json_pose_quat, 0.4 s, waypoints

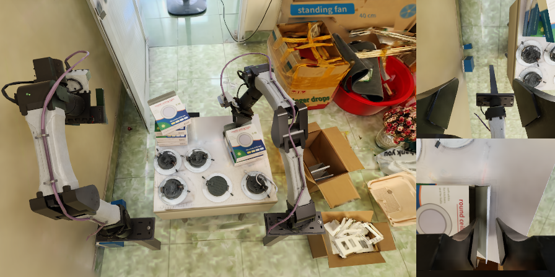R 398 -124 76, -29 59 -75, 95 29 -15, 26. L 280 359 305, 49 0 -87, 0 -100 0, 87. Camera -165 -12 962, 49 1 -87, -3 -100 -2
{"right": {"position": [0.398, -0.124, 0.076], "rotation": [0.317, -0.579, -0.736, -0.149], "gripper": 0.026}, "left": {"position": [0.280, 0.359, 0.305], "rotation": [0.002, -0.968, -0.001, -0.251], "gripper": 0.087}}

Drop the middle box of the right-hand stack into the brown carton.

{"right": {"gripper": 0.002}}
